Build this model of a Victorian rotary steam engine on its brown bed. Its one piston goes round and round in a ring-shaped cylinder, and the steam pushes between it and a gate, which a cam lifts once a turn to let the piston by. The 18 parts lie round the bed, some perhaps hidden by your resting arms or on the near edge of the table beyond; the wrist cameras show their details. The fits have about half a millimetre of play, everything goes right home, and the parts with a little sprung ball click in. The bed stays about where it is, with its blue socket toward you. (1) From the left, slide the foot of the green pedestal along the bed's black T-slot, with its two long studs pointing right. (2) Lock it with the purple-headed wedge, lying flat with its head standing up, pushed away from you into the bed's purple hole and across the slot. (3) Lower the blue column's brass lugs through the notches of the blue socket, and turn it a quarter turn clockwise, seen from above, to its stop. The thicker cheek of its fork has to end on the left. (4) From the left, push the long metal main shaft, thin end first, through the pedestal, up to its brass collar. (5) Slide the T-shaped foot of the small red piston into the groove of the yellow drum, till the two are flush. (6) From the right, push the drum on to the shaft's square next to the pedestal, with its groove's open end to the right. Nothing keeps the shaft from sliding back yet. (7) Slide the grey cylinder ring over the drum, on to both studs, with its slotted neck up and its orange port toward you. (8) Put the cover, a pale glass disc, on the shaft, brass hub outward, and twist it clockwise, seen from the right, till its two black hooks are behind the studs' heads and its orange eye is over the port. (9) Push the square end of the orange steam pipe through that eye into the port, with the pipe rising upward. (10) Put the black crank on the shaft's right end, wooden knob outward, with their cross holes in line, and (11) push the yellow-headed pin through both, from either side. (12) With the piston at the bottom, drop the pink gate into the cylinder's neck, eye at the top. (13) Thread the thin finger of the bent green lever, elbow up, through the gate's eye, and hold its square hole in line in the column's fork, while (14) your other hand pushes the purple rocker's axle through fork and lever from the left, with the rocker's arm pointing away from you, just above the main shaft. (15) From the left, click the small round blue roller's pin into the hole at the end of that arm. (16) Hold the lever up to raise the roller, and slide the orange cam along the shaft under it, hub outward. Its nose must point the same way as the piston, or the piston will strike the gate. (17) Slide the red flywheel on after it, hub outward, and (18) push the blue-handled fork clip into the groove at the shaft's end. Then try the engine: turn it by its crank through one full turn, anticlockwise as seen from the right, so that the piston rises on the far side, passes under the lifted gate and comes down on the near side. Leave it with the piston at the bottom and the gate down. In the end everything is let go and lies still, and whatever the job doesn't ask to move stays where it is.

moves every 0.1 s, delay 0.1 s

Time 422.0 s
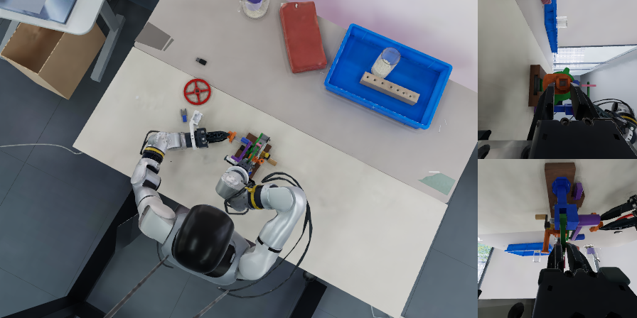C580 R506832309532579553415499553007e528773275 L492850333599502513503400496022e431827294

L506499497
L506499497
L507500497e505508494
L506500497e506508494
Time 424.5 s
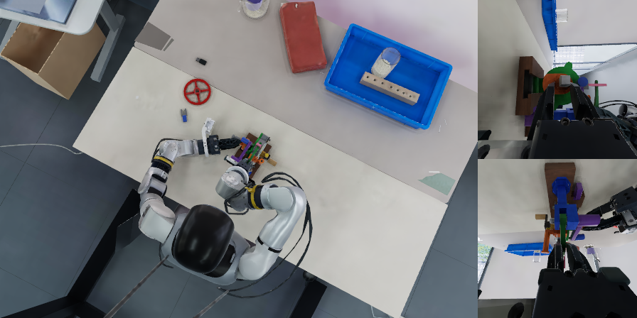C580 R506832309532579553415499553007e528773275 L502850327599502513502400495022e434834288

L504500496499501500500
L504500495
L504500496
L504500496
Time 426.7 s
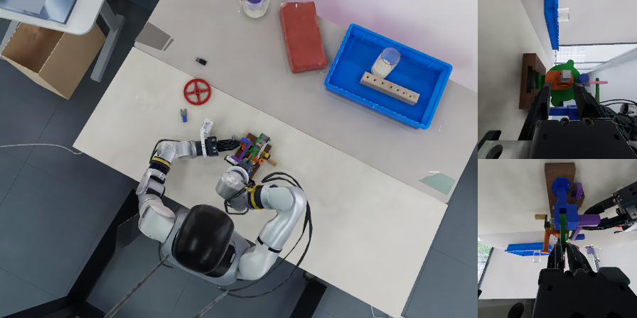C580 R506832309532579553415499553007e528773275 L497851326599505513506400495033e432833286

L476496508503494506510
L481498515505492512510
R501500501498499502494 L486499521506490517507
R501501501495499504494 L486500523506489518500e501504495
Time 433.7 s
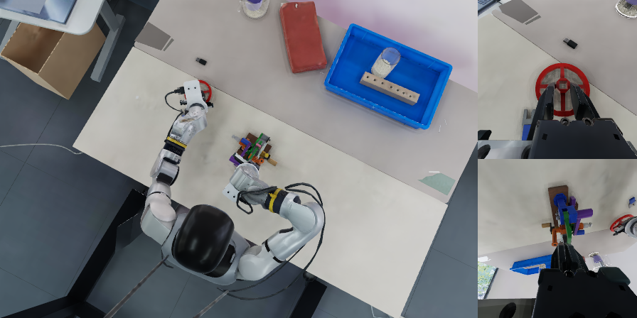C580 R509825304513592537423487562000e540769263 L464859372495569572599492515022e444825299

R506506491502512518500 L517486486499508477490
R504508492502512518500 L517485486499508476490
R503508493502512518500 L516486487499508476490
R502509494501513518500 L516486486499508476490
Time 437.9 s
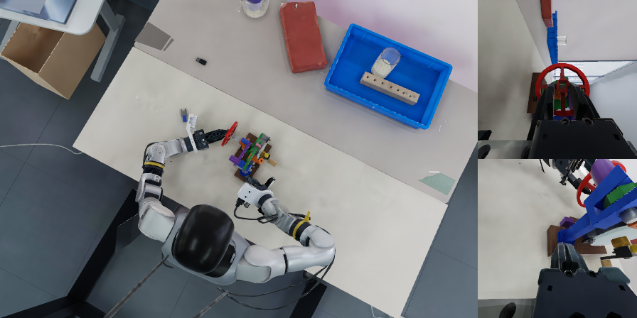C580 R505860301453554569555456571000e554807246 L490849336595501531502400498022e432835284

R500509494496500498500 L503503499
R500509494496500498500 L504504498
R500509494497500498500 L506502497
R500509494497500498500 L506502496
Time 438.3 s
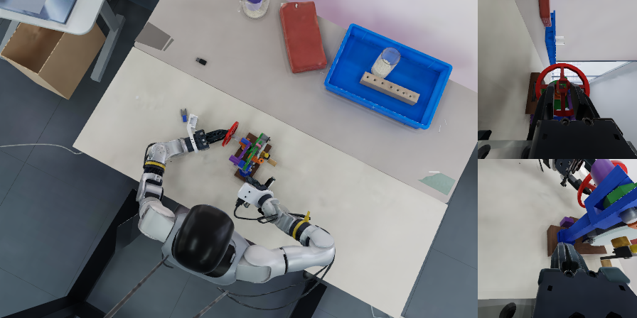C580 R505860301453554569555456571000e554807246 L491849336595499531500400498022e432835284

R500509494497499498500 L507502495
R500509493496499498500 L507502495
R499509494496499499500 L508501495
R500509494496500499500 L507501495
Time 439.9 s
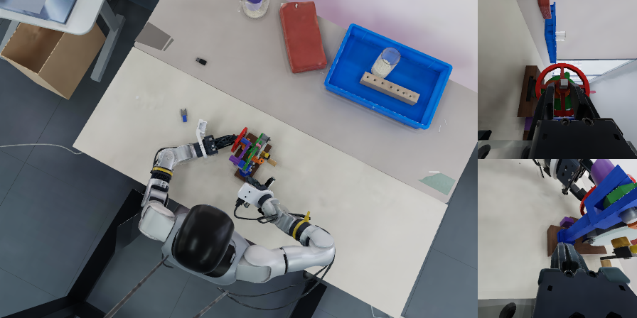C580 R505860301453554569555456571000e554807246 L498850331595500530501400498022e435838280

R500508494497500498500 L503501497
R500509494496500498500 L503501497
R500509494496499498500 L503501497
R500509494496499498500 L503501497
R500509494497500498500 L503501497
R500509494497500498500 L502501497
R500508494496500498500 L502500498
R499509493496499499500 L502500498
R500509494496499498500 L501500498
R500509494497500498500 L501500498
R500509494496500498500 L501499498
R500509494496500499500 L501498498
R500509494496499498500 L501498498499501500514
R500508494497499498500 L501498498499501499512
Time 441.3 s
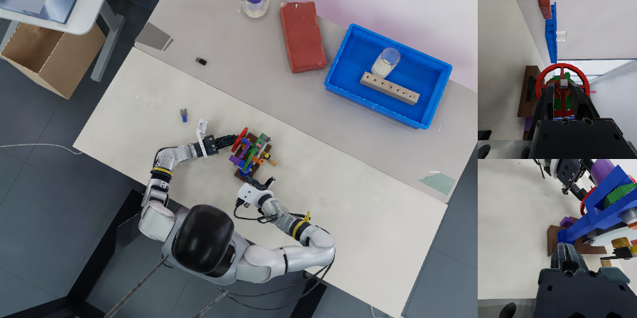C580 R505860301453554570555456571000e554807246 L499850330596502528502400498026e436838280

R500509494497499498500 L499498501500499499507
R500509494496500498500 L499499502
R500509494496500499500 L499499502
R500509494496500499500 L498500502
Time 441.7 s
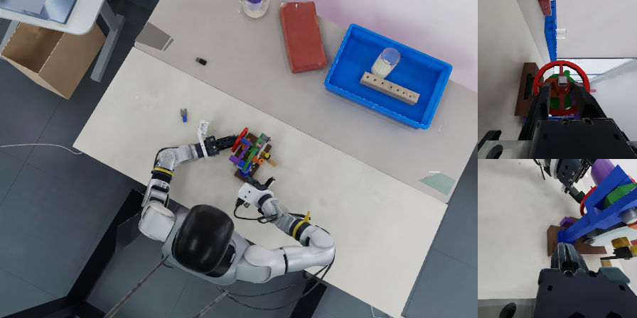C580 R505860301453554570555456571000e554807246 L499849330596501529501400498033e435838280

R500508494497499498500 L489501499501499501500
R500509494497499498500 L479502497501498502500
R500509494496499498500 L472501496501498503500
R500509494496500499500 L470499498502497502500
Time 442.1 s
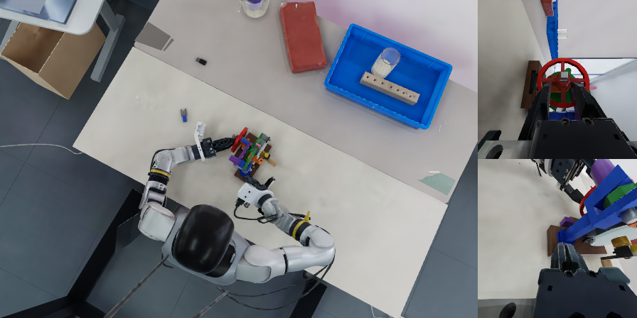C580 R505860301453554569555456571000e554807246 L494850328596503530504400498033e433838278

R500509494496500498500 L474501503504495508500
R500509494497500498500 L478503507505492514500
R500509494497500498500 L481503511506490519500e498503486
R500509494496499498500 L481503513507488520500e500504486
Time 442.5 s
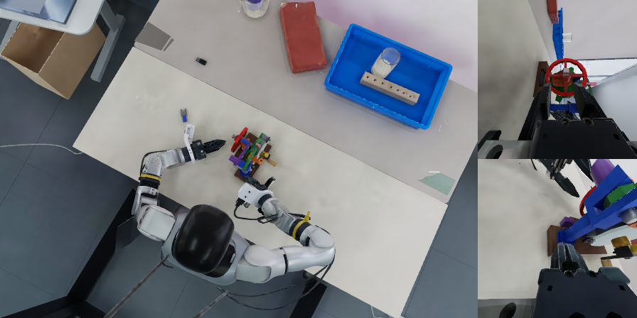C580 R505860301453554569555456571000e554807246 L487852329592515535517402495033e429838274

R499509493496499498500 L481504513507488521500
R500509494496500499500 L479508512507488523500
R500509494496500498500 L480507512507488522500
R500509494496500498500 L480507512507488522500
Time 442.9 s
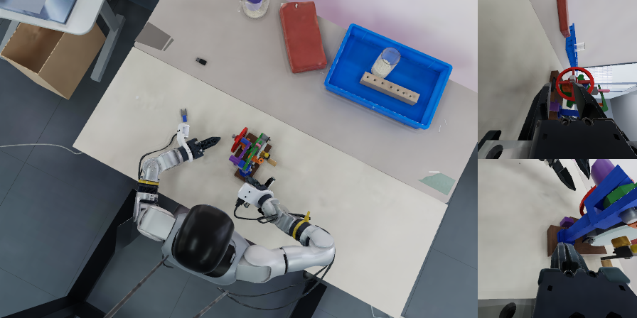C580 R505860301453554569555456571000e554807246 L481853332582532547541409491033e429839270

R500509494497499498500 L480507512507488523500
R500509494497500498500 L480507512507488523500
R500508494496500498500 L479507512506488522500
R500509494496500498500 L480508511506488522500
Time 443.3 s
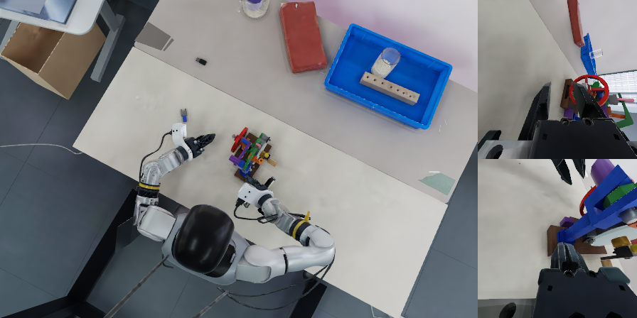C580 R505860301453554570555456571000e554807246 L476854335565546560563423491033e429839268

R500509494496499498500 L479508510506488522500
R500509494496500498500 L480508510506488523500
R500509494497499498500 L479507510506488523500
R500509494496499498500 L479507510507489523500
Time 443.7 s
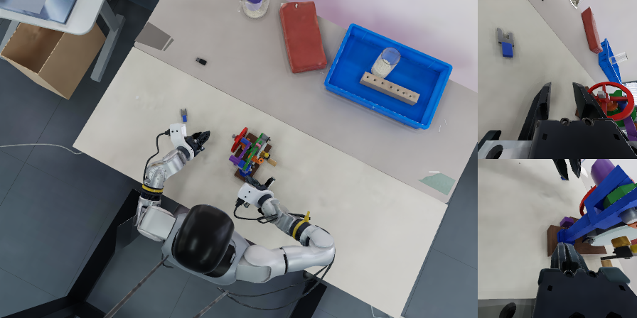C580 R505860301453554570555456571000e554807246 L470857338545556569581441496033e430840267

R500509494496499498500 L480505511507489523500
R500509494496500499500 L480505511507489523500
R500509494496500498500 L481504511507488522500
R500508494497500498500 L480504510508488522500
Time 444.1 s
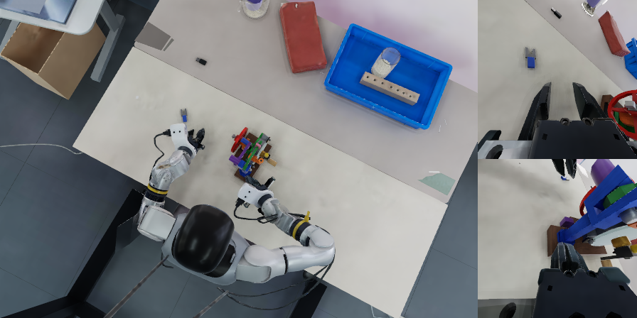C580 R505860301453554570555456571000e554807246 L464859341522560577593463503033e432840268

R500509494496499498500 L481503510507489521500e501499504
R500509494496499498500 L482503509506491519500e499499505
R500509494496500498500 L485503507505492516500
R500509494497500498500 L489502505504494511500
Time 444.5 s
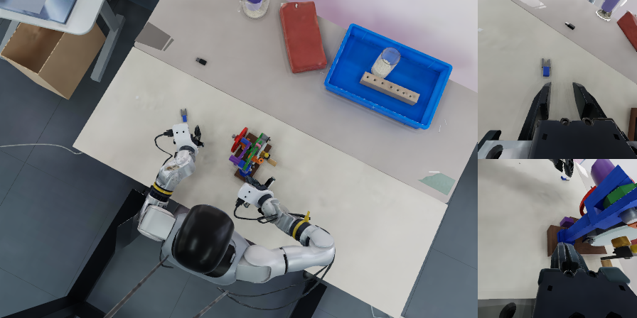C580 R505860301453554570555456571000e554807246 L460860343502557582598482510033e433840269

R500508494497500498500 L489501505504495510500
R500509494496499498500 L489501505504495511500
R500509493496499499500 L488501506504494512500
R500509494496500498500 L488500506504494512500
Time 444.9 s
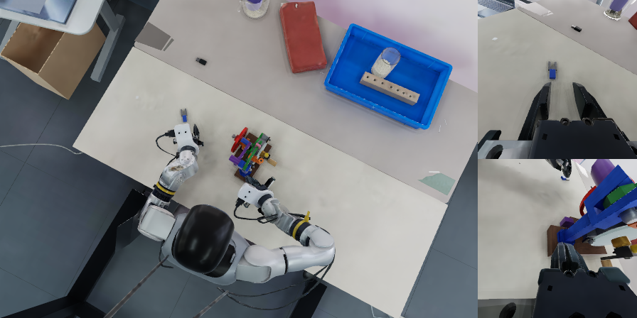C580 R505860301453554570555456571000e554807246 L457860345492555583599492514033e434841270

R500509494496500498500 L491500504503495509500
R500509494496500498500 L493499503502497506500
R500509494496500498500 L495499502502498503500
R500509494497500498500 L496498502502499502500
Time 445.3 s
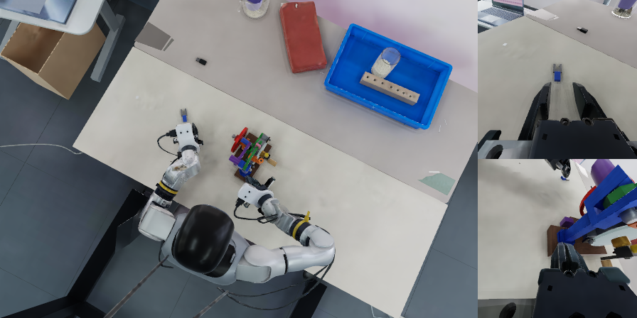C580 R505860301453554570555456571000e554807246 L456861345487553584599498517033e434841270

R501509494496500498500 L496498502502499502500
R500509494496499498500 L496499502502499503500
R500509494496499498500 L496499501
R500509494496499498500 L497500501
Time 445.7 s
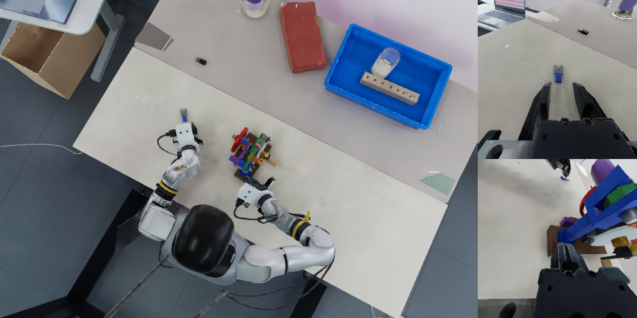C580 R505860301453554570555456571000e554807246 L455860346485551584598499518033e434841270

R500509494496499498500 L499500500
R500509494497500498500
R500508494497500499500
R500508494496500499500
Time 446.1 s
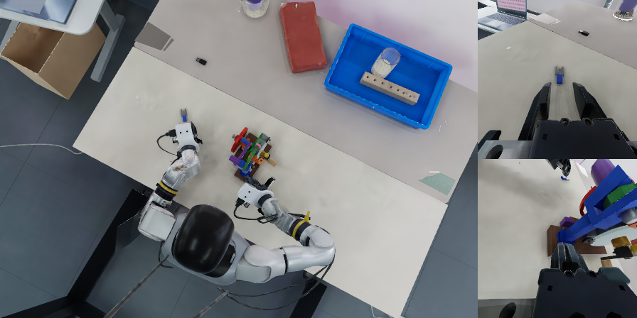C580 R505860301453554570555456571000e554807246 L455860346484551585598500518033e434841271

R500509494496499499500 L498505504498501500500
R500509494496499498500 L496509509497501499500
R500509494496499498500 L497507508
R500509494496500498500 L499507508
R500508494497500498500 L500506508499501498500
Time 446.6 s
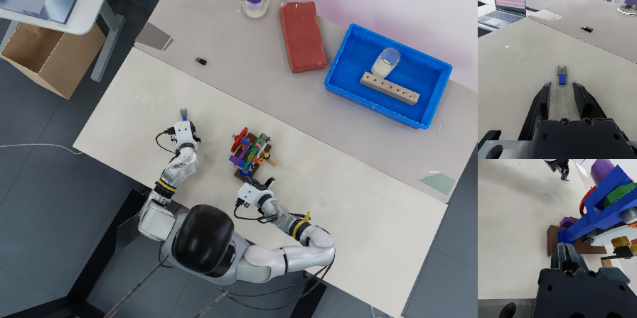C580 R505860301453554569555456571000e554807246 L453863348485553583598501517033e434840272

R500509494497500498500 L499507509
R500509494496500498500 L499504507
R500509494496499498500 L500503506
R500509493496499498500 L500502507
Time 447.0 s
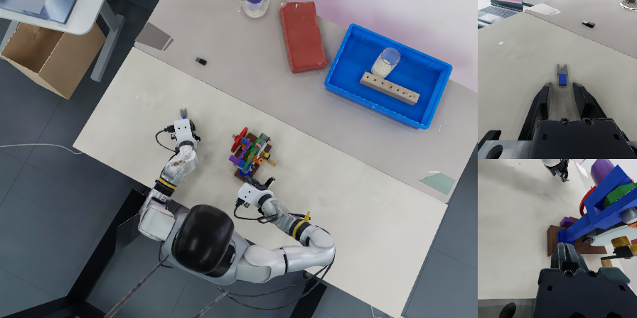C580 R505860301453554570555456571000e554807246 L453866349486555583599500516033e434840273

R500509494497500498500 L499503508
R500509494496500498500 L499504508
R500509494496500498500 L499502506
R500509494496499498500 L500500504
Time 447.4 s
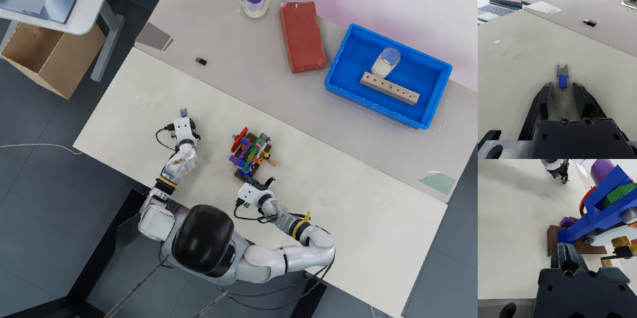C580 R505860301453554570555456571000e554807246 L453867351486554583599499517033e435840274

R500509494496500498500
R500509494496500498500 L500500501499500500467
R500509494497499498500 L500500501499500500467
R501509494496500498500 L501500501499500500481
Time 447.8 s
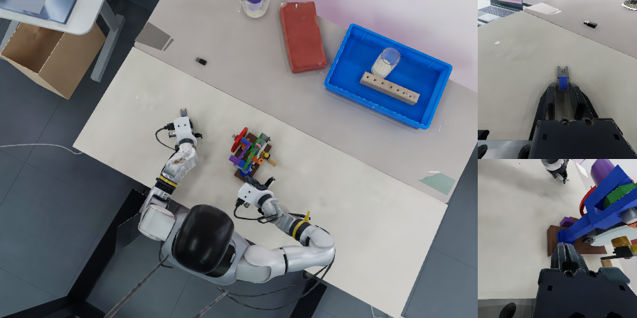C580 R505860301453554570555456571000e554807246 L453867352486554583599500517016e435840274

R500508494496499498500 L501500501499500499488
R500509494496500498500 L501500500500500499488
R500509494497500498500 L501500500500500499488
R500509494497500498500
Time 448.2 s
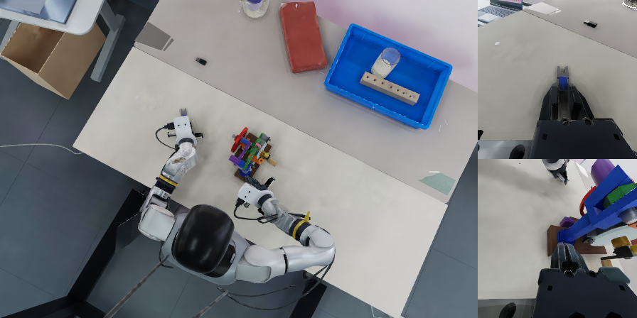C580 R505860301453554569555456571000e554807246 L453867352486554583599500517013e435840275

R500509494496499498500
R500509493496499498500
R500509494496500499500
R500509494496500498500
R500509494496500498500
R500509494496500498500
R500509494497500498500
R500509494497500498500 L503485497499502496490
R500509494496499498500 L506469494498503493490
R500509493496499498500 L510470490498506487490
R500509494496499499500 L513481487497507483490
R500509494496500498500 L514491485497508480490
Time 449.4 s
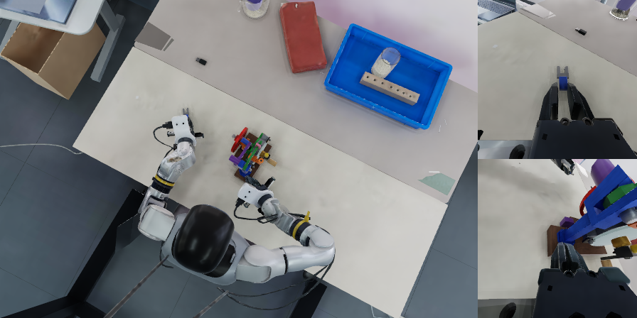C580 R505860301453554570555456571000e554807246 L456860349498558581598487512013e433840274

R500509494496500498500 L516492486497508479490
R500509494496500498500 L516493486497508479490
R501509494496500498500 L517492486497508479490
R500509494496500498500 L516493485497508479490
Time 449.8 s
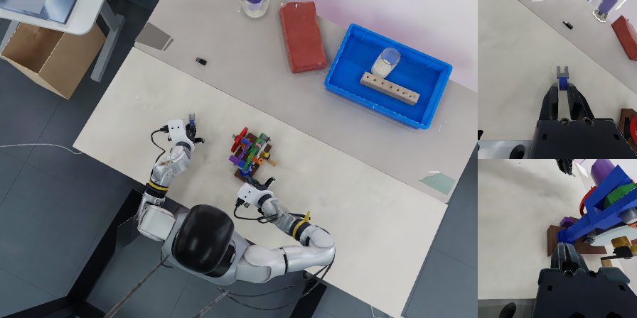C580 R505860301453554570555456571000e554807246 L461859344519559578593464505013e431840270

R500509494496500498500 L517493485497508479490e490498490
R501509494496500498500 L516493485497508479490e489497490
R500509494496500498500 L517492485497508479490
R500509494497500498500 L518492484496509478490
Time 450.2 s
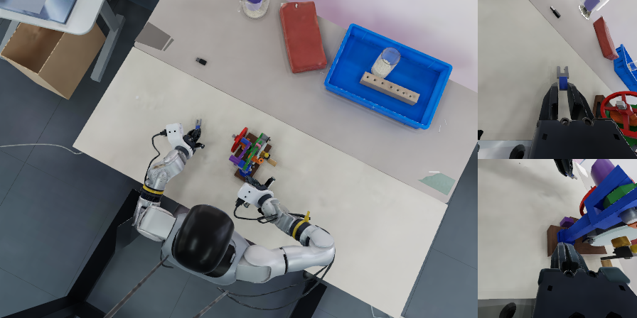C580 R505860301453554570555456571000e554807246 L467858339541555573581442499013e428839266

R501509494497500498500 L515492485497508478490
R500509494496499498500 L515493484496508478490
R500509493496499499500 L514495484496508479490
R500509494496500499500 L500500500500500500490
